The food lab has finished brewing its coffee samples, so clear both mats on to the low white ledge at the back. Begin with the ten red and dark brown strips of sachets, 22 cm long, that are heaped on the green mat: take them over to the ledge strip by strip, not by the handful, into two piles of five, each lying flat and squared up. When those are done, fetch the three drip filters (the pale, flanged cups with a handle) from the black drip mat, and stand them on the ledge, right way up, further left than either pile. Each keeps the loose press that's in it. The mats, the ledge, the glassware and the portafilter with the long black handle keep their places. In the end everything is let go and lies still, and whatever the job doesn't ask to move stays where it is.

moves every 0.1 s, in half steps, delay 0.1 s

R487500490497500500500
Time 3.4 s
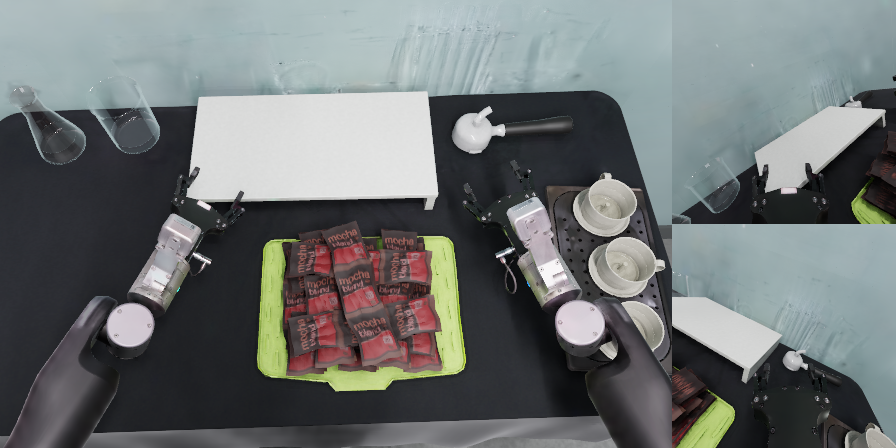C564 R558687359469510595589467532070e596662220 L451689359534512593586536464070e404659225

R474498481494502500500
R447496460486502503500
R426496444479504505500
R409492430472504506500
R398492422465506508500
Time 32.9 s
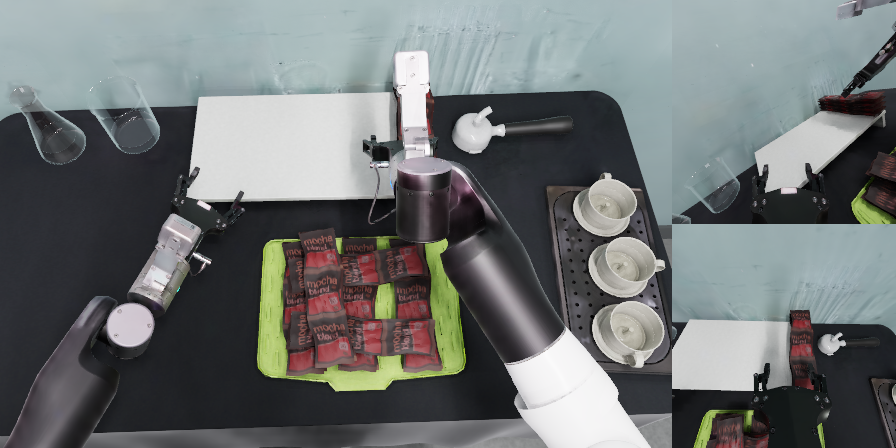C564 R519677364498565576600499503069e566658253 L451689359534512593586536464070e404659225

R428534379497490503500
R428542382497490503500e500540434
R433548384499490501500e501536432
R435550386499490501500
R441550391497494500500
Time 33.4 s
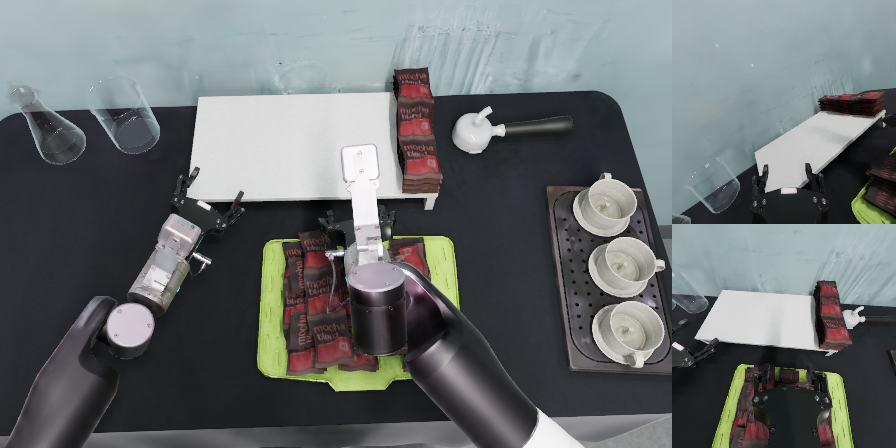C564 R503686335492565576599500511069e565667238 L451689359534512593586536464070e404659225

R442546398497494500500
R456532425
R470524447e480514454
R487510476e482510469
R491506486
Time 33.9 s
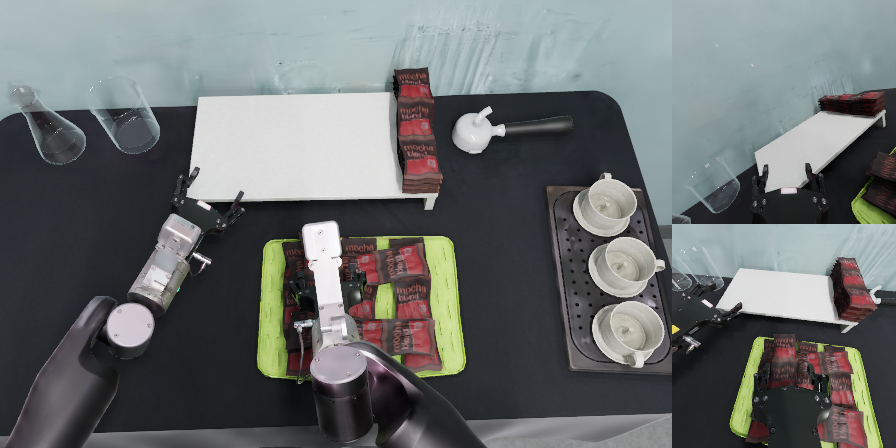C564 R493693319490566575599500513069e563672227 L451689359534512593586536464070e404659225

hold
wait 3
R500522500
R501544499
R504556496
R503554497
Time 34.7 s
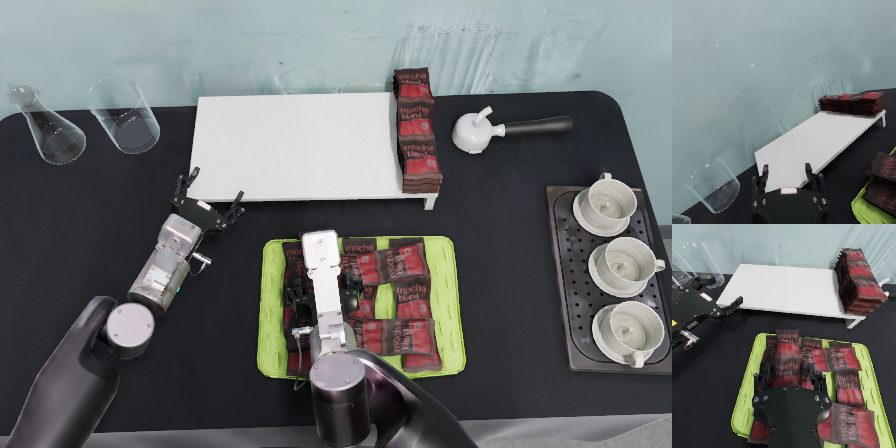C564 R493699319490565575599501513069e563672225 L451689359534512593586536464070e404659225

R501536499e500502489
R503522497e495502487
R500512497
R501508499
R500504500500500500460
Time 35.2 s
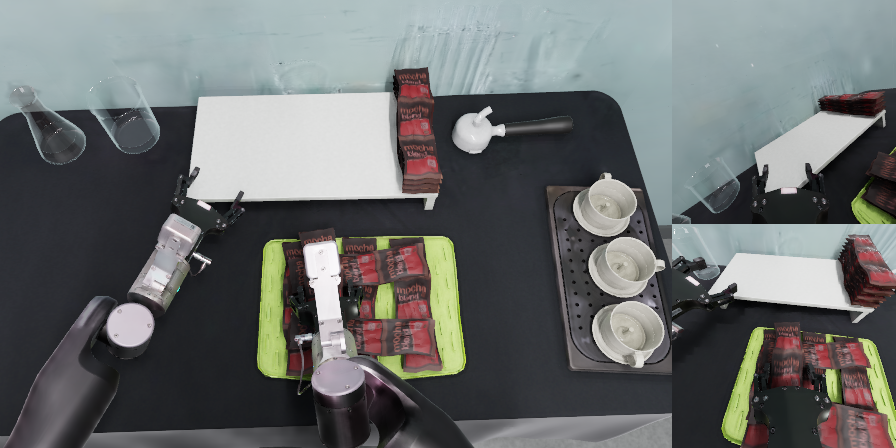C564 R493704319490566575599500513069e563672223 L451689359534512593586536464070e404659225

R500506500500500500460
R501506499499500499460
R501506499499500499460
R501490499500500500460
R500476500500500500460
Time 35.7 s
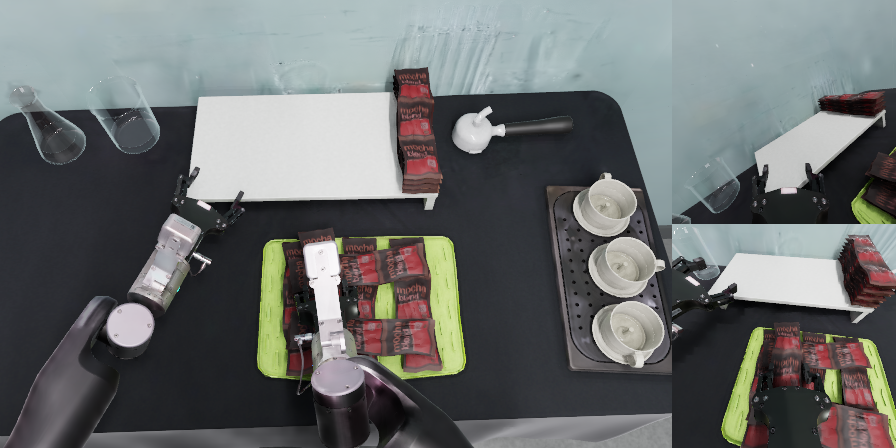C564 R493704319490566575599500513053e562672223 L451689359534512593586536464070e404659225

R503438508
R505406515501502501490
R517388543503504503490e457496522
R527390564503506506490e456492538
R545416592504508504490
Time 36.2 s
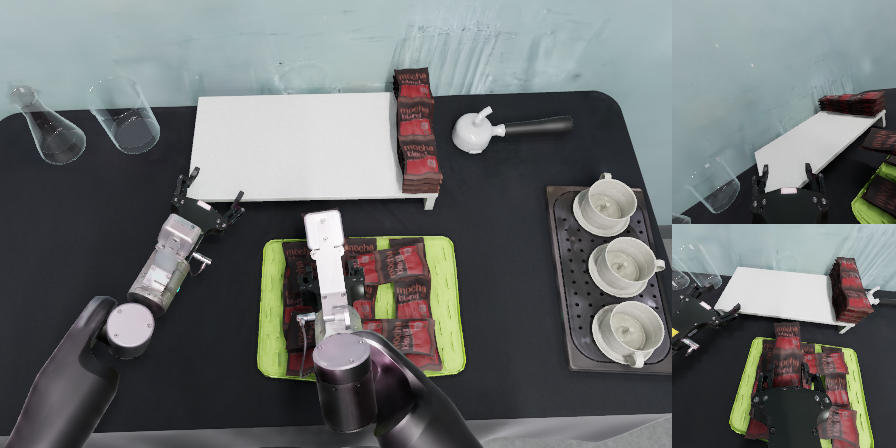C564 R498685325492567574599499512052e558671228 L451689359534512593586536464070e404659225

R554440609504506501490
R565468617503508500490
R568480620503508500490
R571490620503508500490e552450588
R572488621503508500490e555442588
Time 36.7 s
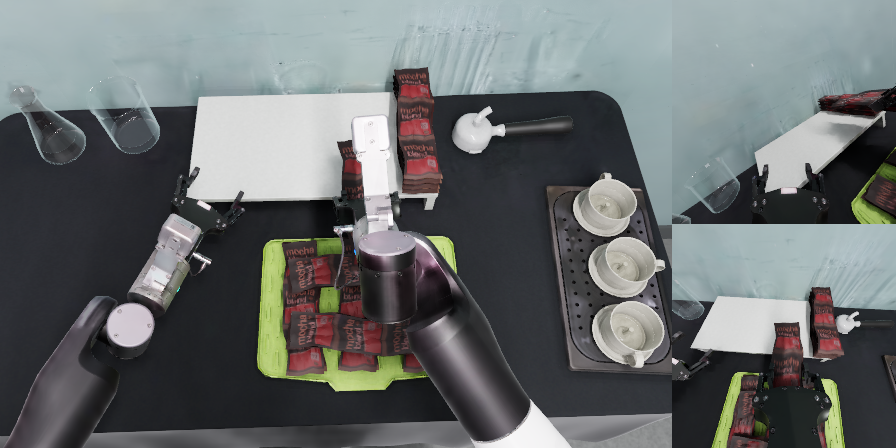C564 R511680352494567574600502507052e560664245 L451689359534512593586536464070e404659225

R578486624504508496490
R572484621503508497490
R564486610503506497490
R559484603503504497490
R544488575
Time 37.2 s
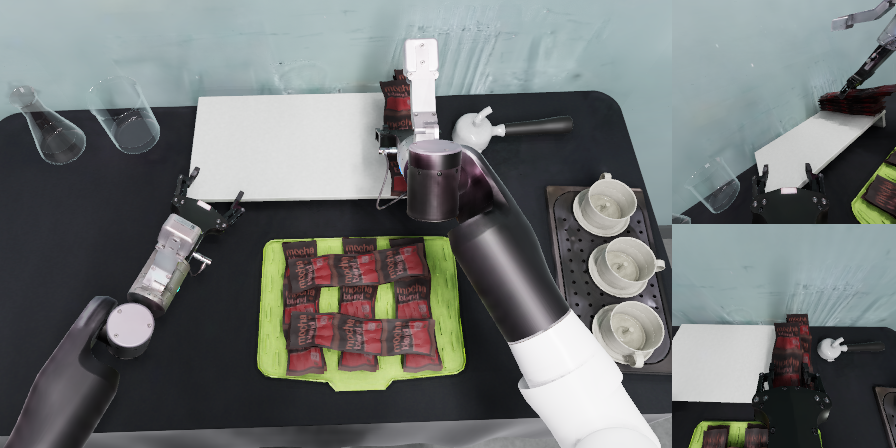C564 R527680380498567574600501503052e567651261 L451689359534512593586536464070e404659225

R534486554
R513490527
R504490510
R497492503
R497492503
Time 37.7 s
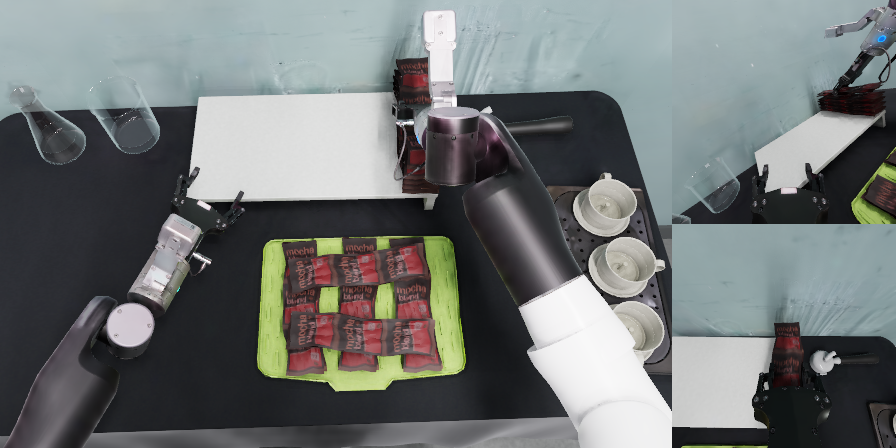C564 R532679387499566575600500502052e567644267 L451689359534512593586536464070e404659225

R497492503
R499494501
R499496501
R499496501
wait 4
R500510500
R501524499
R503526497
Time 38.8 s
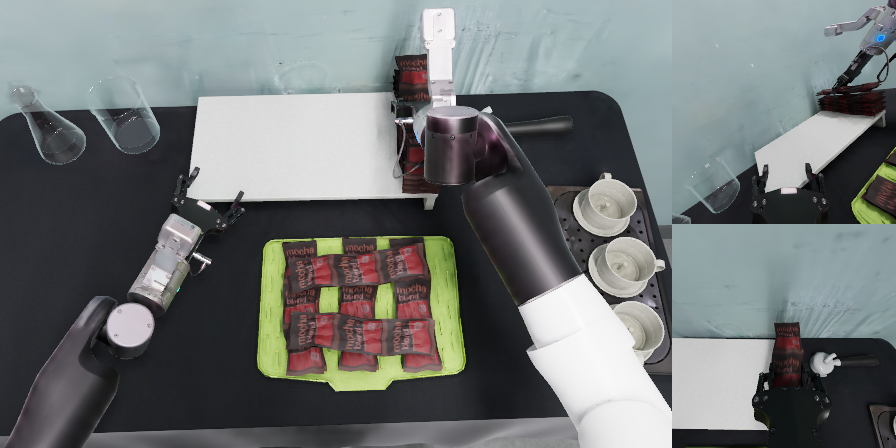C564 R531679387499565576600500502052e567644267 L451689359534512593586536464070e404659225

R504520496
R504510498499502499519
R503510497497500500519
R501508499499500501515
R503508500
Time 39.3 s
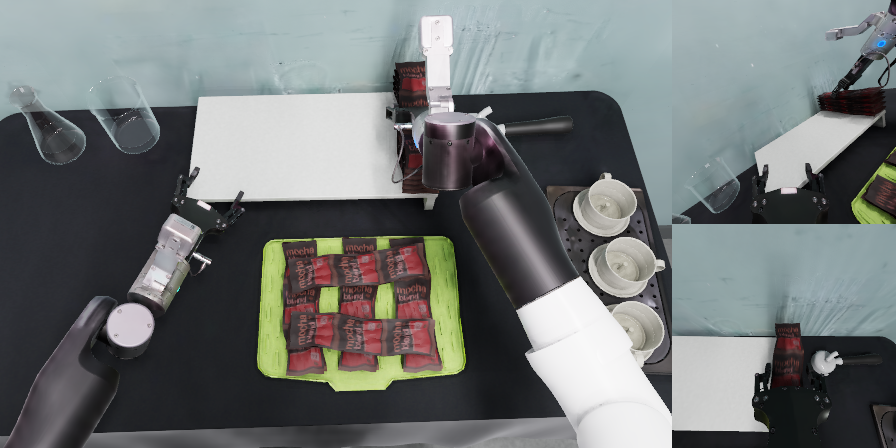C564 R531681387499566575600500502069e567645266 L451689359534512593586536464070e404659225

R504492496
R503476491
R485454469500488500500
R472448446500476500500
R465468423501454501500e594500471
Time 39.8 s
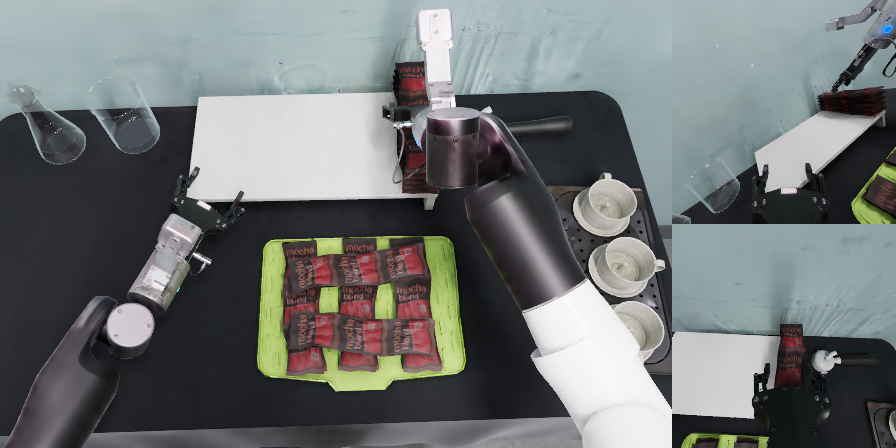C564 R528673381493566575599499510069e573644264 L451689359534512593586536464070e404659225

R461492410501434501500e628478467
R479510411500430494500
R482510420500432494500
R483514428501430496500
R486522434501430496500
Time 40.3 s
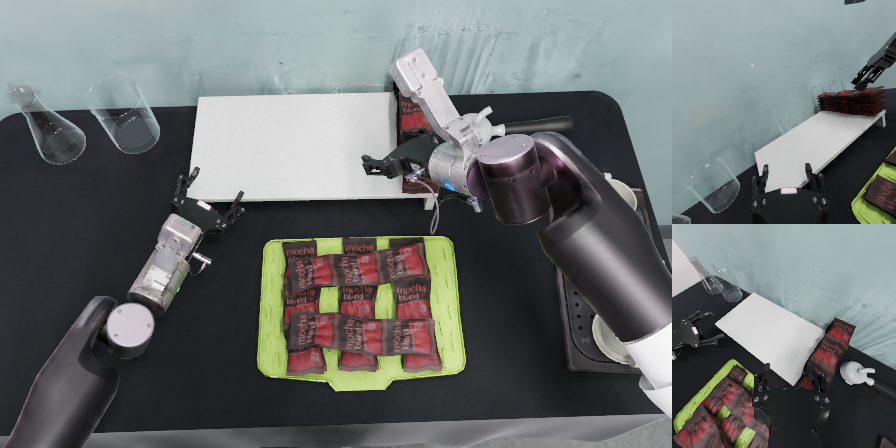C564 R514673358447565554572501569069e595637260 L451689359534512593586536464070e404659225

R490536438500432497500
R487542441500432497500
R486556442500432497500
R479562444500432497500
R474574437500438497500
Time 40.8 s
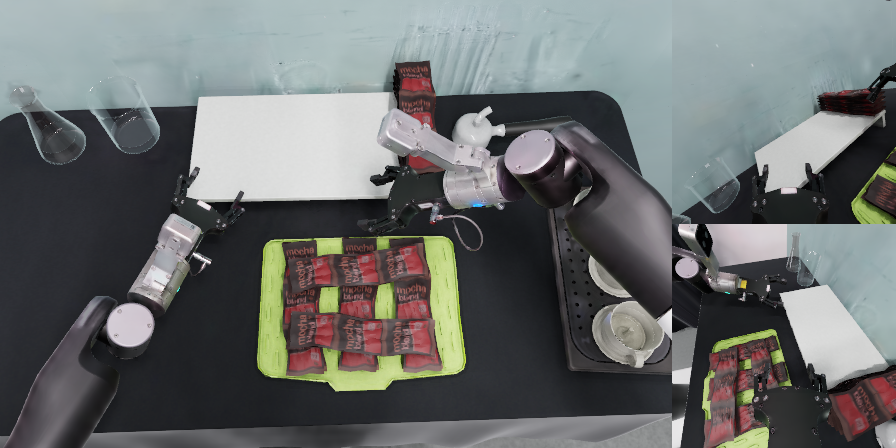C564 R509684340425565511514500599069e597628263 L451689359534512593586536464070e404659225

R470576433499442499500
R476562447497468500500
R481546465499494499500
R492526479
R498512487
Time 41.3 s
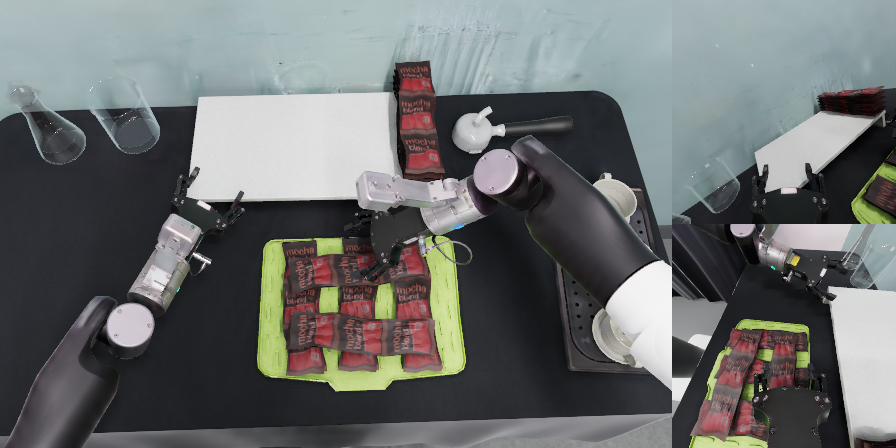C564 R503697329425566492489499599069e589631267 L451689359534512593586536464070e404659225

R503504497
R503502497
R503502497
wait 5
R500522500
R499542499
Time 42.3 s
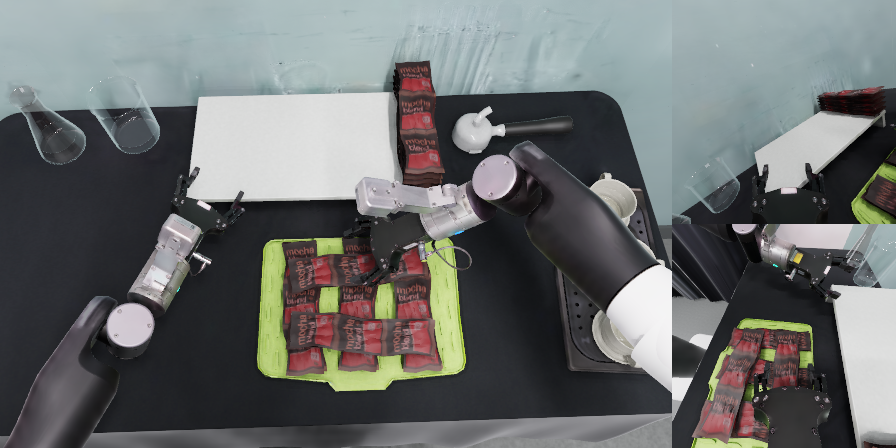C564 R503698329425566492489499599069e588632267 L451689359534512593586536464070e404659225

R500550497
R499546499
R500532500
R499518499
R499508501
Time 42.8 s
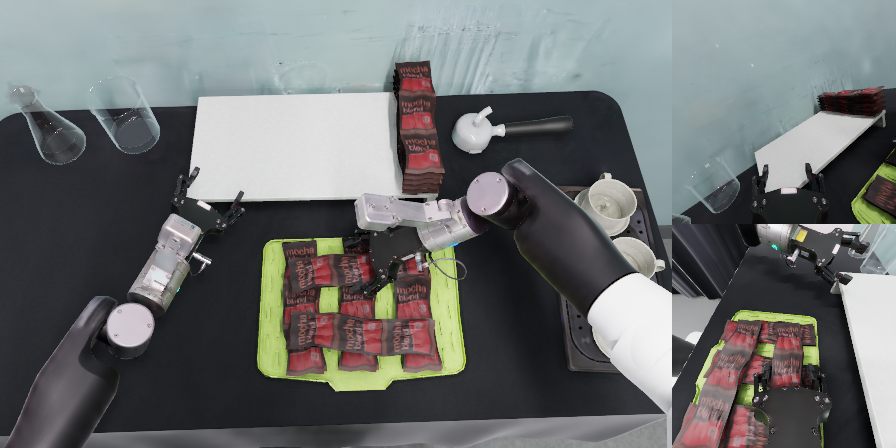C564 R503707328425566492489500599069e585635267 L451689359534512593586536464070e404659225

R499504501
R500504500500500500460
R501504501500500500460
R501504501500500500460
R500504500499500499460
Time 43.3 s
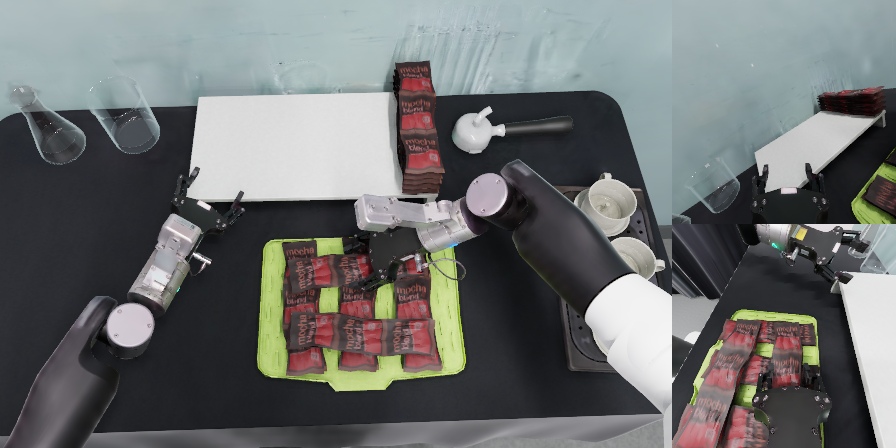C564 R503708329425565492489500599053e585635267 L451689359534512593586536464070e404659225

R501490501499500499460
R502476504499500499460
R502452524500520500460
R500432544501540501490
R504440554503554503490
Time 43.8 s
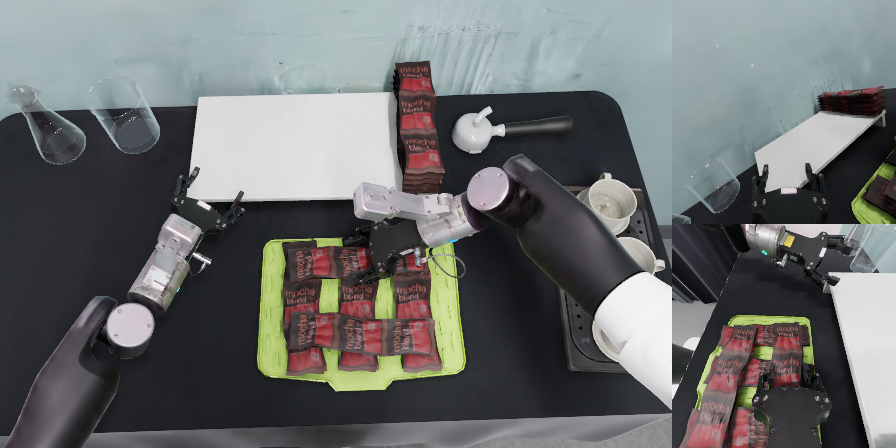C564 R503701333425567502504501600052e589635265 L451689359534512593586536464070e404659225

R504460556503562503490
R503478547501564501490e529518470
R500484544499564501490e509528473
R498488542499562501490
R494490544500564503490
